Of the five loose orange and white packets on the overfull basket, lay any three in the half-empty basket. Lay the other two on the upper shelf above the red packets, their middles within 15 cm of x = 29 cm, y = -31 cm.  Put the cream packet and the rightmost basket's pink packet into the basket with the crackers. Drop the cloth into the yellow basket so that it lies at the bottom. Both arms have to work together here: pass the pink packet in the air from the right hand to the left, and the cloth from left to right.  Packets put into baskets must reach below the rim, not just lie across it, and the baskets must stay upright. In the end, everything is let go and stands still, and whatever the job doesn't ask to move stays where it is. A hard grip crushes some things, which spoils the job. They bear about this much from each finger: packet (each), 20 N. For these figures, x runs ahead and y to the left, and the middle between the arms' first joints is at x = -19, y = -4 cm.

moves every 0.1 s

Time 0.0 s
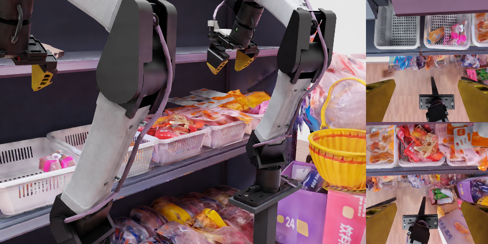C514 R530527507469589534573499568094 L422525407466587536575502566095

R498500507504503503500
R497500514509506505500
R497504521515511509500
R498506525520515513500
R500510528525519516500
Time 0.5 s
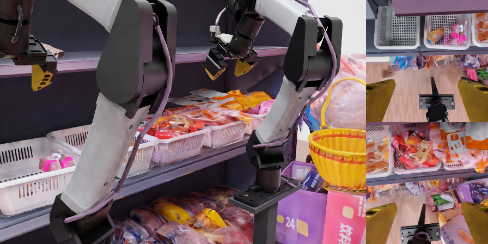C514 R530532510467582546579497561094 L422525407466587536575502566095

R500511532529521519500
R497512533531519521500
R494510533532515522500
R495504538532505519500
R499500543531498515500
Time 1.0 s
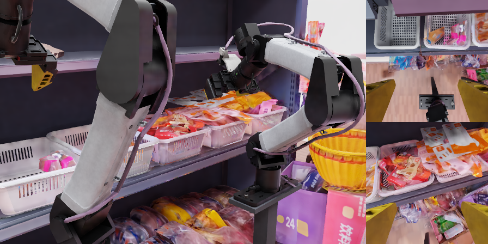C514 R531547518464558573589499545094 L422525407466587536575502566095

R509490551529492510500
R512484552529485505500
R516481556529481502500
R518486557528479499500
R520491556525481499500
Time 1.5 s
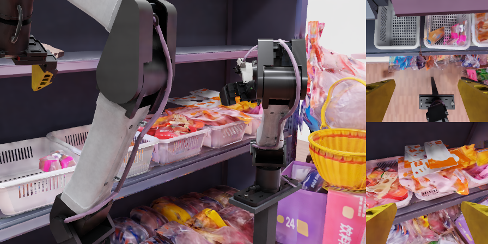C514 R543553540458541581588498547094 L422525407466587536575502566095

R521493555524484498500
R512493551520488499500
R504490548517492498500
R492485544514495498500
R483482543511496498500
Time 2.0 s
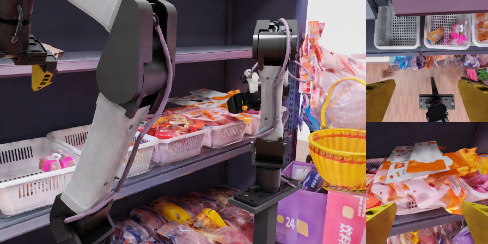C514 R547561558449533580583495555094 L422525407466587536575502566095

R481484534508497499500
R485488527505498500500
R494490518504500500500
R498490512504501500500
R501489508504501500500
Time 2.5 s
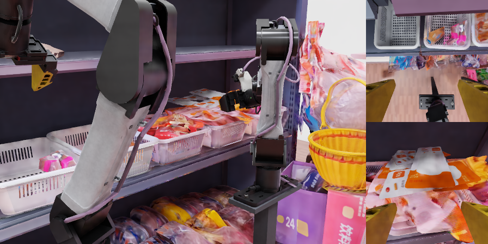C514 R542560564447532579581494558094 L422525407466587536575502566095

R500489507504501500500
R500490506503501500500
R500491506503501500500
R500492505
R500494504
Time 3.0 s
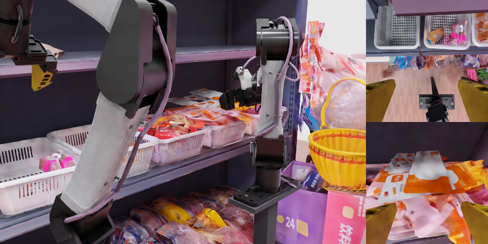C514 R542558565448530580582492557094 L422525407466587536575502566095

R500497502
hold
hold
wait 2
R498497504502500501500
R496493508505500501500
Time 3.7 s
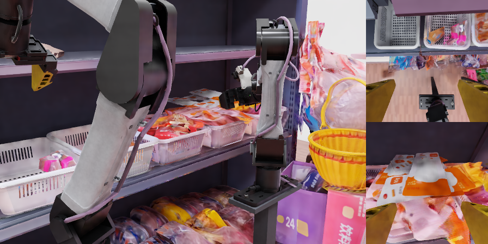C514 R542558566448529580582492556094 L422525407466587536575502566095

R491493513506500502500
R488493517507500502500
R487496519504500501500
R489499520501501500500
R491497517500501499500
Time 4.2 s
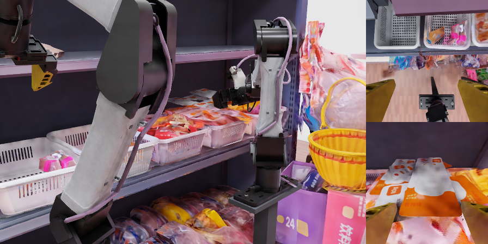C514 R536557573446525580581491558094 L422525407466587536575502566095

R492497514500500499500
R496499508500500500495
R499503503499501500495
R501504500498501500495
R501503499499501500495
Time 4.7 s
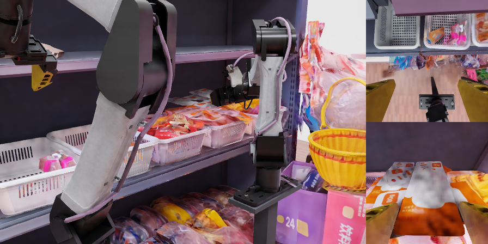C514 R535556576446525581581490557088 L422525407466587536575502566095

R501503499499500500495
R501503499499500500495
R501503499499500500495
R501503499499500500495
R501503499499500500495
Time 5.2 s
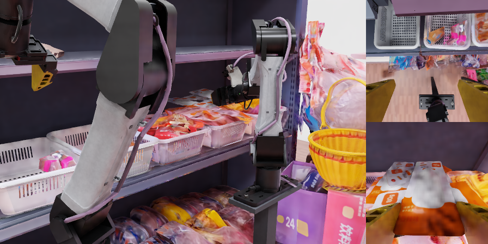C514 R535556576446525581581490557079 L422525407466587536575502566095

R501503499499500500495
R500503499499500500495
R500503499499500500495
R500503499499500500495
R500502499499500500495
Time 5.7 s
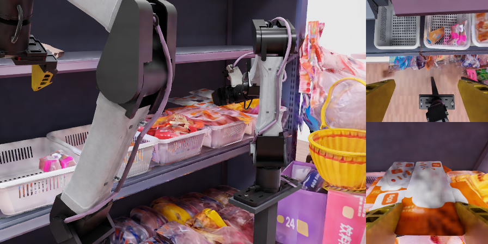C514 R535556576446525581581490557075 L422525407466587536575502566095

R500498498502499502508
R500493497505499504500
R503492489505499505500
R506492483504498507500
R511492480503499506500
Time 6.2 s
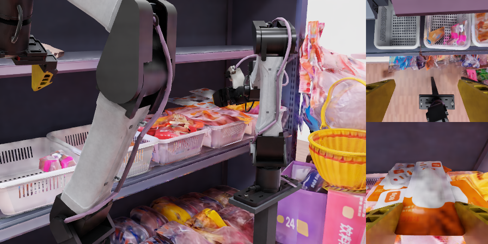C514 R536557573445521581582492557075 L422525407466587536575502566095

R513492479502501505500
R508491485502501503500
R503491491
R500491495502499501500
R499491496503499501500
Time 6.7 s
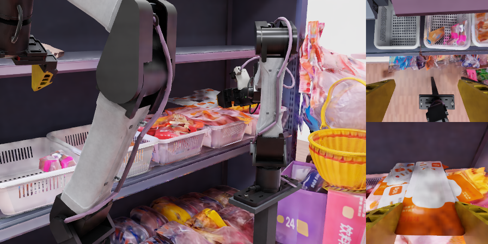C514 R539557570446520582583495556075 L422525407466587536575502566095

R499491496503499501500
R499491496503499501500
R499491496503499501500
R499491498503499500500
R500493499
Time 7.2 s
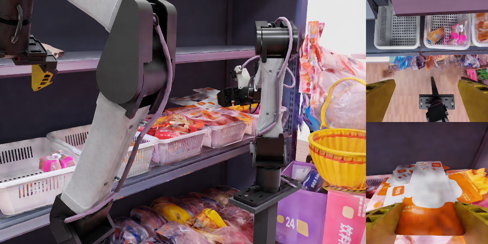C514 R539556569445519581582496556075 L422525407466587536575502566095

R500495500
R500497501
R500498501
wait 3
R496497496501500501500
R491495491501499502500
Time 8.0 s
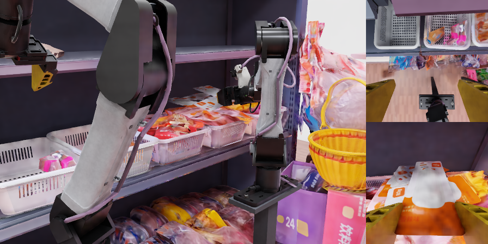C514 R538554568445517582582495557075 L422525407466587536575502566095

R480493479502498504500
R470493470502497506500
R458494458502497508500
R454494452502498509500
R451497451500501508500
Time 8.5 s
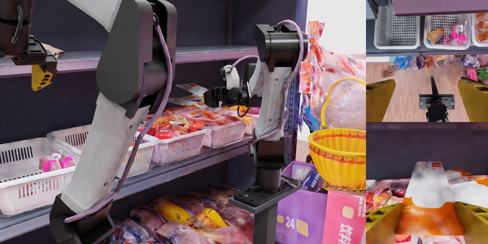C514 R522552551436510577577498564075 L422525407466587536575502566095

R452500454499504506500
R454506463496508502500
R458514470493512498500
R460520476490514496500
R461524477489516494500
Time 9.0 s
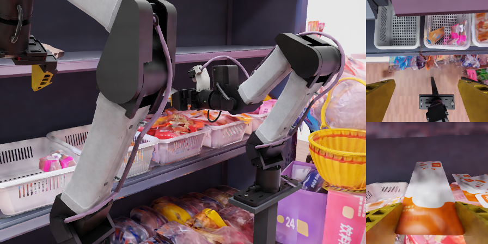C514 R495550530431508572572500569075 L422525407466587536575502566095

R456525476489516493500
R449522474490516492500
R441517470491514492500
R436515467492512493500
R441521470491510491500
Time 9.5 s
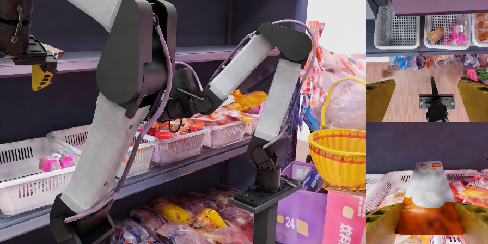C514 R466558511432524569572501570075 L422525407466587536575502566095

R447529473490507490500
R457536479488505488500
R461541481487503486500
R471542487488503486500
R479541491489502486500
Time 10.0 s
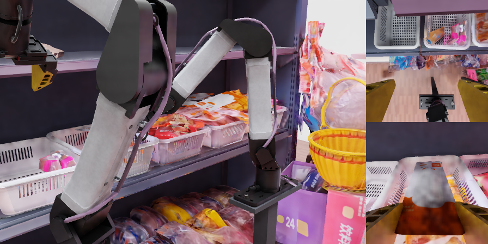C514 R446569501436541564572503570075 L422525407466587536575502566095

R491537498490502487500
R496533501492502489500
R499522502495502492519
R500514503498502494519
R501509504499502495511
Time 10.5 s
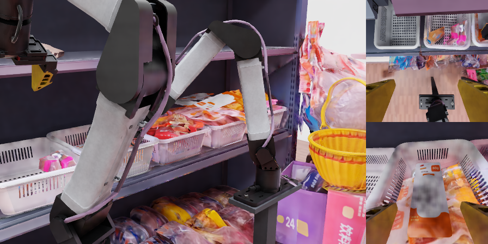C514 R444575500439550561572503570093 L422525407466587536575502566095

R501509503500502496500
R501509503500502495500
R502510502500502495500
R502510502500502495500
R502510502500502495500
R502510502500502495500
R502510502500502496500
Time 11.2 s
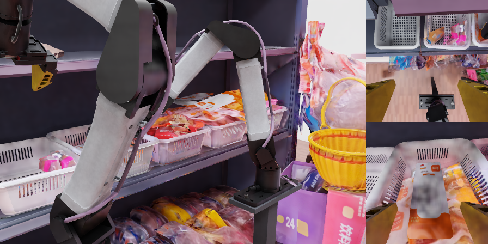C514 R443576501440552561572503569093 L422525407466587536575502566095

R503507502500502497500
R503504502
R501500502
R500499502
hold
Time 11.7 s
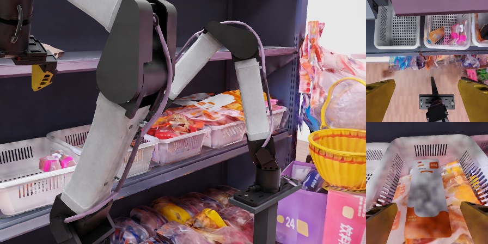C514 R444577501442553562573501568093 L422525407466587536575502566095

hold
hold
hold
R503491499503500502500
R506483497506501503500
R513469493510502506500
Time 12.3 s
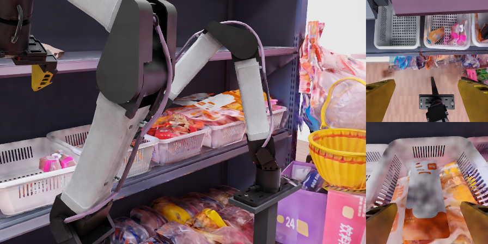C514 R445576502443551564575500567093 L422525407466587536575502566095

R520455489514503509500
R533449497515507511500
R542450509516512513500
R557460525515520512500
R567469533515524510500
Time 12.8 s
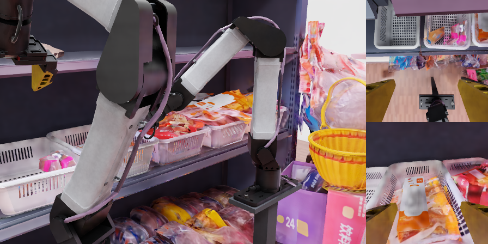C514 R458562502446533578582499557093 L422525407466587536575502566095

R570479546512527508500
R570485556510528506500
R570492564507528504500
R570497565505527502500
R574499561504527502500
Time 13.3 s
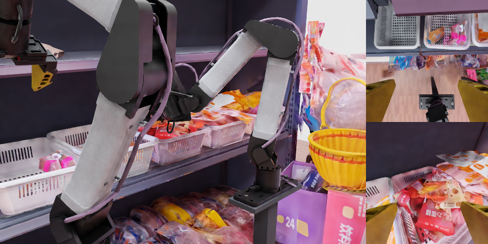C514 R487560528481523595598499520093 L422525407466587536575502566095

R576499555503527502500
R577500544503525501500
R576500536503524501500
R563502528502521500500
R550502524501519500500
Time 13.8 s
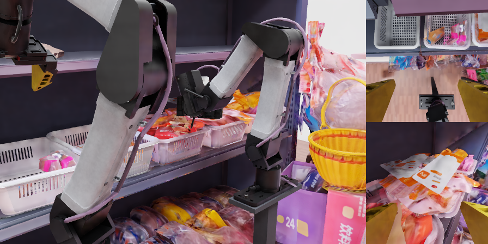C514 R517561548518521596598499481093 L422525407466587536575502566095

R530502521500514500500
R515502521499510500500
R504499514500505501500
R501498506
hold
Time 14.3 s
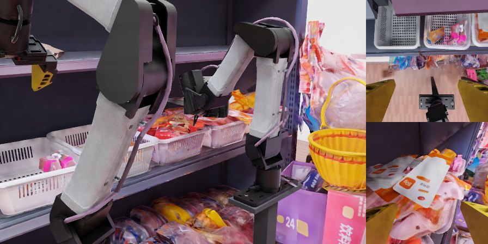C514 R523562554529521593596499471093 L422525407466587536575502566095

hold
hold
hold
R502503504498500501500
R503506510496500501500
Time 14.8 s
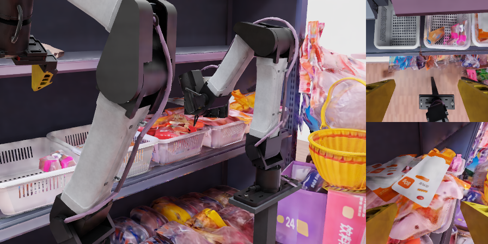C514 R523562554530522593595498469093 L422525407466587536575502566095

R504505515497499502500
R502504518497498501500
R503504514498496501500
R505501512499496501500
R509501508499495500500
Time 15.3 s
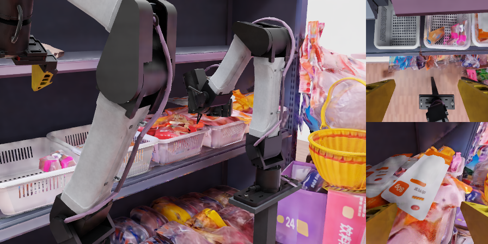C514 R527563560532525592595499468093 L422525407466587536575502566095

R514501506500496500500
R517500504500496500500
R518500501500496500500
R519498500500497499500
R518497500
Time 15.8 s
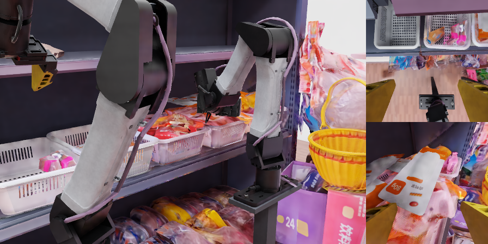C514 R535564562532526591594499467093 L422525407466587536575502566095

R510496494502498499500
R503496487503499499500
R491493483504497498500
R484491481504495498500
R474487489504492499500
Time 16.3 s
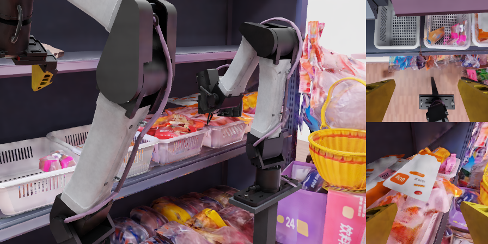C514 R534563558530524592595498470093 L422525407466587536575502566095

R469485496503490499500
R473486501503491499500
R476484504503493500500
R485489503502495500500
R490495502501496500500
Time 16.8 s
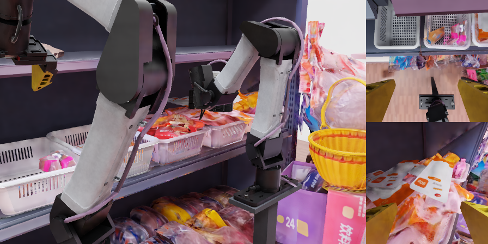C514 R526558558523521595597500476093 L422525407466587536575502566095

R494500500500497499500
R495500500499497499500
R495500500499497499500
R495500500499497499500
R495500500
R495499500
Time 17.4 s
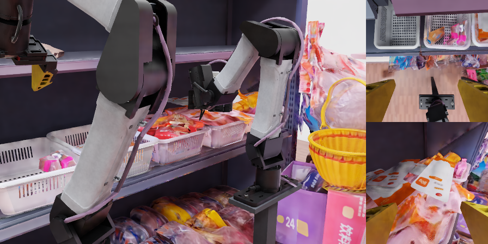C514 R525558558522521595597499478093 L422525407466587536575502566095

R497499500
R498499500
hold
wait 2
R503498502503505502500
R506498503504509504500
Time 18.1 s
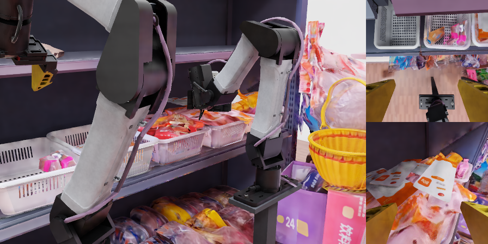C514 R524558558521521595598499479093 L422525407466587536575502566095

R508499507506516507500
R510500509508522511500
R509502512509524512500
R509503512509525512500
R512506513506520510500
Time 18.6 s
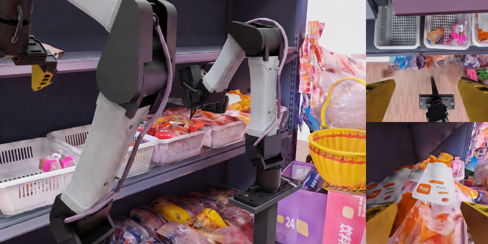C514 R524558564538518591591511460093 L422525407466587536575502566095

R515508512502516508500
R520509511499511505500
R524510512497509504500
R525510510497507502500
R522511507497505501500
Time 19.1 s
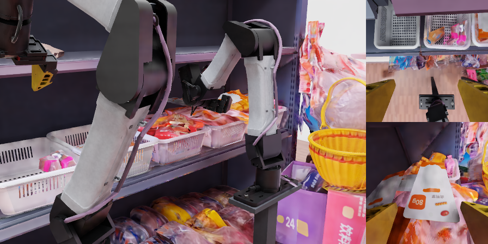C514 R529558569547520586585518450093 L422525407466587536575502566095

R513511504497503501495
R508510501498502500495
R504509500498501500495
R504508500499501500495
R504508500499501500495
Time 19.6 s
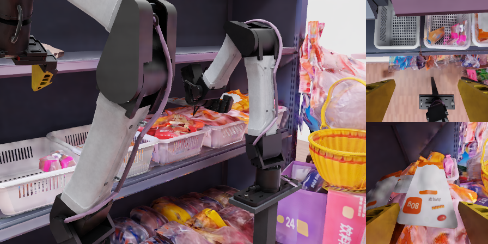C514 R531559570547521586584518449085 L422525407466587536575502566095

R504508500499502500495
R504507500499502500495
R504505499499501500495
R503502499500501500495
R502501499500501500495
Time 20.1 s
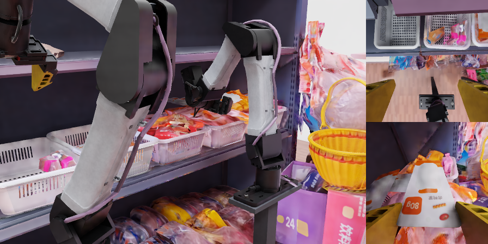C514 R532561570548522585584517448077 L422525407466587536575502566095

R501501499500501500495
R501501499500500500495
R501501499499500500495
R501501499499500499495
R502497499501500499508
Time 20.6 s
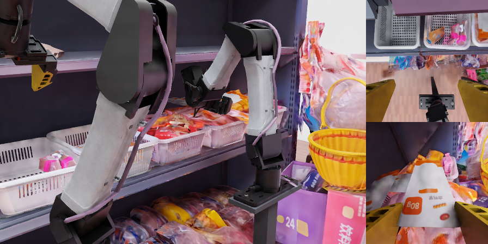C514 R532561570548522585584518448075 L422525407466587536575502566095

R502493499503500498500
R502491496504499496500
R502488495505498495500
R506487488503496493500
R508486481502493492500
